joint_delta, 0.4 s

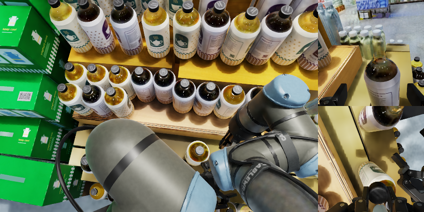R joints -65 -108 -130 -39 105 133, 396 -192 266, -24 17 -96, -91 31 28, 30. L joints -125 -158 -126 73 59 26, 289 -234 207, 28 -86 -42, -96 -25 -13, 87. Camera 272 -45 966, 31 11 -95, 14 -99 -7

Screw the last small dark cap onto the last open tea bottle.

R450562474443510159470 L416460579537620330501
